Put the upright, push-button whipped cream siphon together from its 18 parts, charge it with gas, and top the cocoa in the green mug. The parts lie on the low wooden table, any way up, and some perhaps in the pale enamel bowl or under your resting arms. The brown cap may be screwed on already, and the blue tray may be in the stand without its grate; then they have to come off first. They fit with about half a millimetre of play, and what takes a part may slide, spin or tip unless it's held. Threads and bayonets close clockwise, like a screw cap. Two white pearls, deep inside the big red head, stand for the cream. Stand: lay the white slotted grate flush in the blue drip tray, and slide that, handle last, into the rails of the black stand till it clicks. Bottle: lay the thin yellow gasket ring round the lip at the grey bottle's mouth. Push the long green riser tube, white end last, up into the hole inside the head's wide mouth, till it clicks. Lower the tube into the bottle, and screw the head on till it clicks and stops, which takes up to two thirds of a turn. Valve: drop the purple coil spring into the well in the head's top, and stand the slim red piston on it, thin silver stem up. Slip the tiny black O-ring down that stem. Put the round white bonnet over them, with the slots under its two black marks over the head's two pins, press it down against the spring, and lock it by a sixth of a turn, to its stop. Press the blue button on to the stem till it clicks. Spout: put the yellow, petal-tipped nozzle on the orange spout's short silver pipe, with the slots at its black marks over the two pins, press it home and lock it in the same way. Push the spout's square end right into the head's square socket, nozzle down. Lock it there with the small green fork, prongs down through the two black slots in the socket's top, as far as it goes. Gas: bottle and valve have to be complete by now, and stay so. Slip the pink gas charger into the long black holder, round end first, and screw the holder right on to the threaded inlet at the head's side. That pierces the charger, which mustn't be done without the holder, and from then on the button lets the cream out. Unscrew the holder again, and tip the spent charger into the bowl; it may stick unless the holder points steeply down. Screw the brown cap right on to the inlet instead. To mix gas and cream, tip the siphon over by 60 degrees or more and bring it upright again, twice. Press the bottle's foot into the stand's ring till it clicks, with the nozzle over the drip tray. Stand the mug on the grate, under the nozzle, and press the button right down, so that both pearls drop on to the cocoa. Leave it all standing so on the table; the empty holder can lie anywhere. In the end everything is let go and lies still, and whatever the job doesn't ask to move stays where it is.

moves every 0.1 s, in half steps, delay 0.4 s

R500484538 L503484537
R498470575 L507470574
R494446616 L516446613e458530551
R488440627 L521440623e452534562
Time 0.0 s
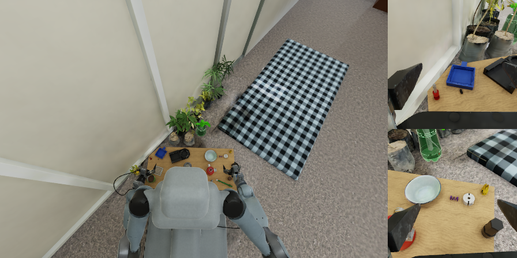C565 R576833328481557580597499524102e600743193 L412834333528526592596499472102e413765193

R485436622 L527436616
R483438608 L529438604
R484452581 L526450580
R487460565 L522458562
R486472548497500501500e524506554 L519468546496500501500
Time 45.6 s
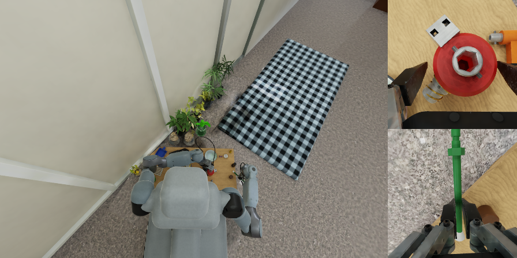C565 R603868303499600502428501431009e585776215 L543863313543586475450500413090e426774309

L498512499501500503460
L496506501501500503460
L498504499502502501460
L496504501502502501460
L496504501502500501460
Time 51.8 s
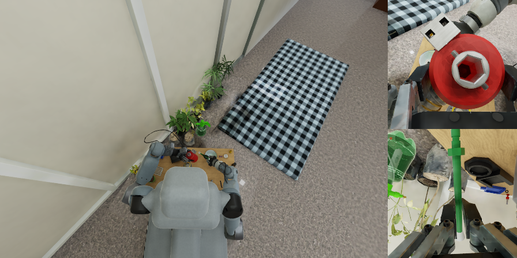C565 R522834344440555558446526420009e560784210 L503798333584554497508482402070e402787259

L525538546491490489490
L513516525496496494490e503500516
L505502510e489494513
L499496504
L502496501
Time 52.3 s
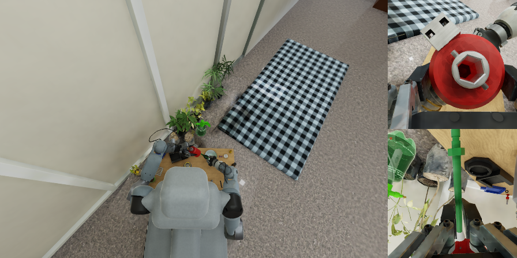C565 R522834344440555558446526420009e560784210 L509808347590544503516473405070e407789262

L502496501
L502494501
L502494501
L502494501
L502494501
L502494501
L501496503
L500496500
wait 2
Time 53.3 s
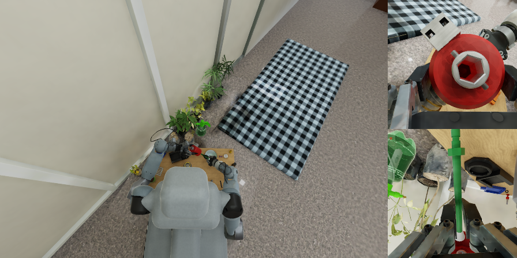C565 R522834344440555558446526420009e560784210 L510809348590544502516471406070e408789263

hold
R489486501499500502491
R476474503499500504491
R467464506500500506491
R466462508500500506491
R479476506
R491488503
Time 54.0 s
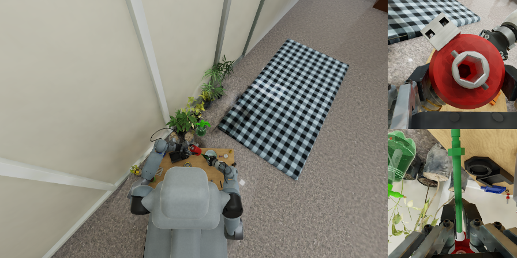C565 R520832344440555558446525420009e559784210 L510808348590543502516472405070e408789264

hold
hold
R501500498
hold
R500496500
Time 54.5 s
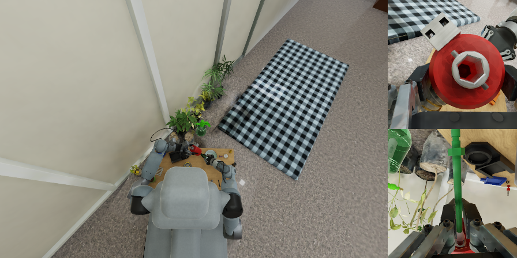C565 R516827345438553558445523420009e557784211 L510808348590543502516472405070e408789264

R497492501
R495490503
R493488502
R491488503
R489484503
R484480503
R482474505
R477470507 L503504499
R472466508505496504491e509502505 L503504499
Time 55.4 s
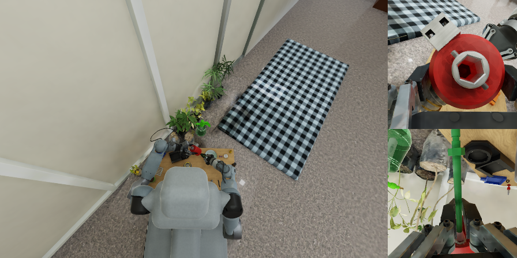C565 R516826345439554558445523420009e557784211 L510808348590543503516472405070e407788264

R473468506504496506491e509500505 L501506496
R473470504504496506491 L502508494
R473470504506496506491 L504508495
R473472504507496504491 L504508495
R473472504506494506491 L504510495
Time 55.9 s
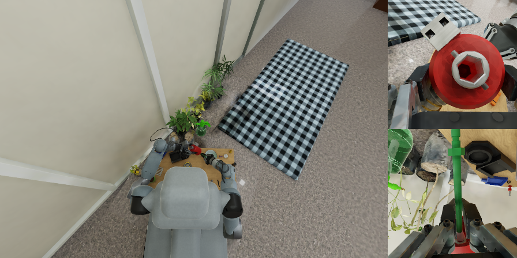C565 R516825345441556557444522420009e558784211 L510807349590543503516472405070e407788264

R474472502504494506491 L504510493
R474472502504494506491 L504510493
R474472502506496506491 L504510493
R474472502506496506491 L504510493
R474474502504496506491 L504510493
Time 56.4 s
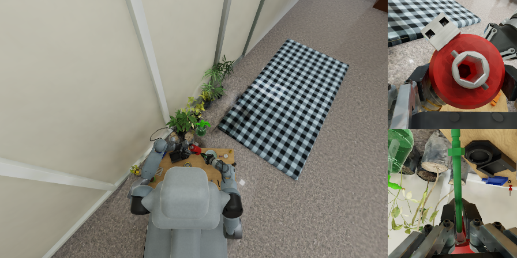C565 R515825345441556558444522420009e558784211 L510807349590543503516473405070e407788264

R474474502504494506491 L504510493
R474472502504494506491 L504510493
R474474502504494506491 L504510495
R474474502506496506492 L504512495
R474474502506496506492 L504512493
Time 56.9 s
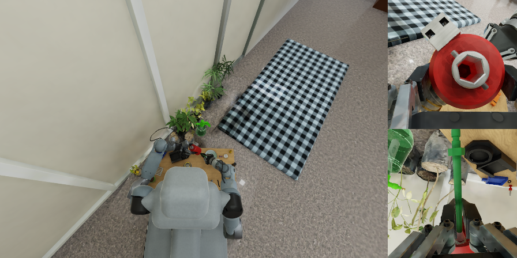C565 R515825345441556558444522421009e558784211 L510807349590543503516473405070e407788264

R474474502504496506492 L504512493
R474474502504494506492 L504512493
R474474502504494506492 L504512493
R482484503504494506492 L504512493
R487492500506494506492 L504512495
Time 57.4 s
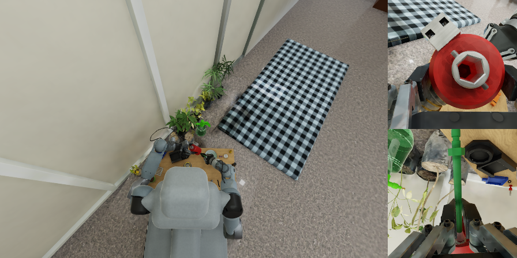C565 R515825345441556558444523421009e558784211 L510807349590543503516473405070e407788264

R492498499504496506492 L504512493
R492496498 L504510495
R496498499 L503508497
R498500499 L503506497
R503504499 L503506497
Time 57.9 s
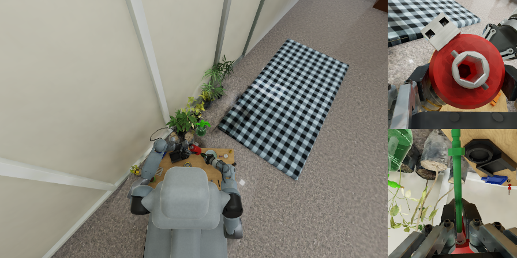C565 R515825345439554558445523420009e559784211 L510807349590543503516472405070e407788264

R504508499 L503506499
R509510499 L502504501
R509508499 L500502500
R508506501
R504502501
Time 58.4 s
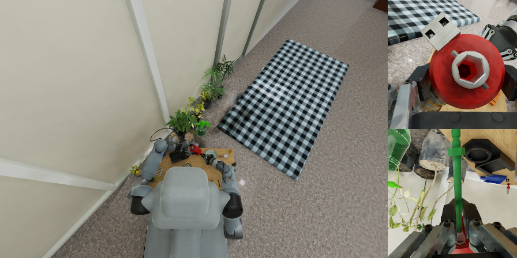C565 R515826345438553558445523420009e559784211 L510808348590543502516472405070e407788264

R504502501
R504500501
R504500501
R504502501
R504502501
R504500501
R504500501
R504500501
R504500501
R504500501
R504500501
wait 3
R502502501
R503502499501500503491
R498498499
R496496501
R493492502
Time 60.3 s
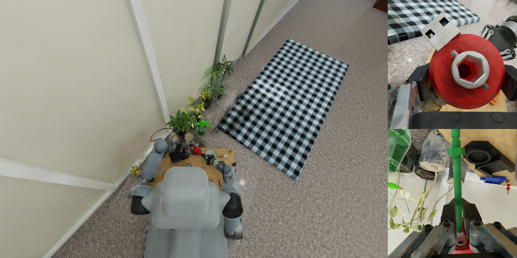C565 R516827345438553558445523420009e559784211 L510808348590543502516472405070e407788264

R489488501
R487486502
R485486501
R480482502
R478476503
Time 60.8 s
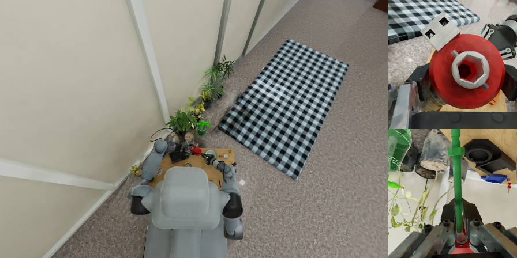C565 R516826345437552558444523420009e559784211 L510808348590543502516472405070e407788264

R473472504
R469468505 L503504497
R470470503503496503491 L503504497
R470472503505494504491 L504506495
R470472503507494504491 L502506494
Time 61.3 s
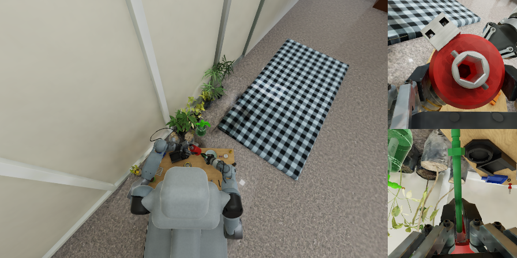C565 R516825346439554558444522420009e559784211 L510808349590543503516472405070e407788264

R470474503504494506491 L502506494
R470474501504494506491 L502508492
R470474501504494506492 L502508492
R470474501504494506492 L502508492
R470474501504494506492 L502508492
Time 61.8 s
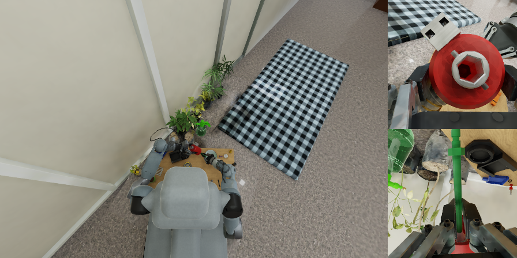C565 R516825346440555558444522421009e558784211 L510807349590543503516472405070e407788264

R470474501504494506492 L502508492
R470474501506494506492 L502508492
R470474501506496506492 L502508492
R470476501504496506492 L502510492
R471476499504494506492 L502510492
R471476499504494506492 L502510492
R471476499504494506492 L502510492
R477486499504494506492 L502510492
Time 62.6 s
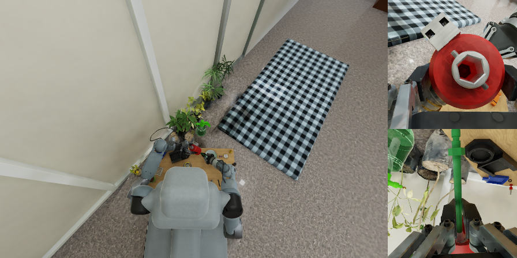C565 R516824346440555558444523421009e559784211 L510807349590543503516473405070e407788264

R482494496504494506492 L502510492
R487498496503496505492 L502510492
R489496496 L504510493
R490498497 L504508495
R494500498 L501504496
R497504497 L501502496
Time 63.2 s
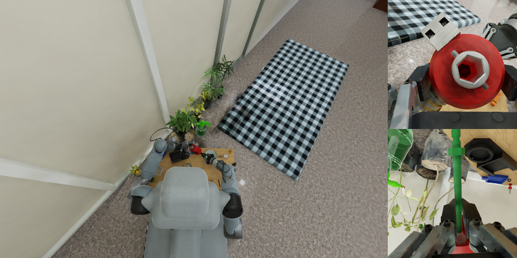C565 R516825346439554558444523420009e559784211 L510807349590543503516472405070e407788264

R499506496
R503510497
R503508499
R503506499
hold
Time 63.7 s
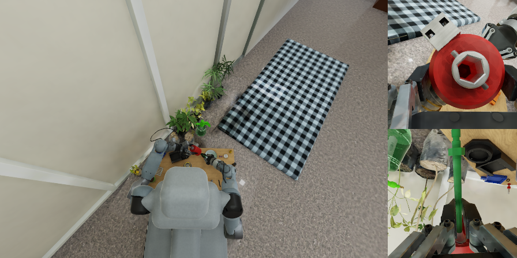C565 R516826345437552558445523420009e559784211 L510808348590543502516472405070e407788264

hold
hold
R501502498
R499502496
hold
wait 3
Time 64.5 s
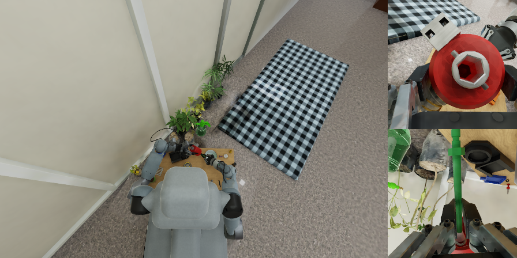C565 R516827345437552558445523420009e559784211 L510808348590543502516472405070e407789263

R502500501
R502502501
R499498502
R497496501
R493492502
R491490501
R489490503
R489490503
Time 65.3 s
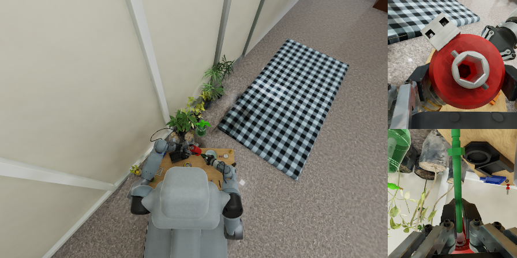C565 R516827345437552558445523420009e559784210 L510808348590543502516472405070e407789263

R487486502
R485482501
R480478504
R477476505
R473472504 L501504498
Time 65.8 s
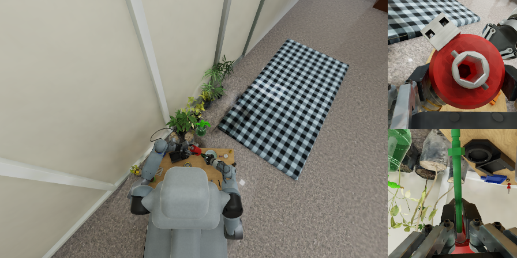C565 R516826345438553558444523420009e559784211 L510808348590543503516472405070e407789264

R471468505503496503491 L501504496
R471470505504496506491 L501506496
R472472503504494506491 L502508494
R472474503504494506491 L502508494
R472474501504494506491 L502510492
